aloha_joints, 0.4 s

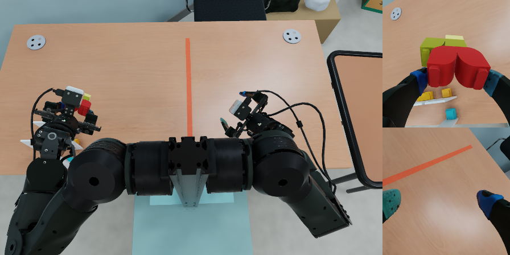R joints -32 40 2 116 2 24 -5, 246 -146 196, 72 50 -48, 69 -61 40, 92. L joints 53 -44 -43 125 -36 -11 40, 232 328 244, 74 11 -66, -20 -91 -37, 64. Camera -99 -1 912, 37 -1 -93, -3 -100 0
[0.920, -0.770, -0.759, 2.177, -0.632, -0.195, 0.705, 0.69, -0.563, 0.691, 0.040, 2.027, 0.032, 0.421, -0.081, 1.00]

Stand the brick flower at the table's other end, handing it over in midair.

[0.864, -0.830, -0.565, 2.211, -0.489, -0.186, 0.597, 0.25, -0.478, 0.764, -0.050, 2.038, -0.012, 0.423, -0.103, 1.00]
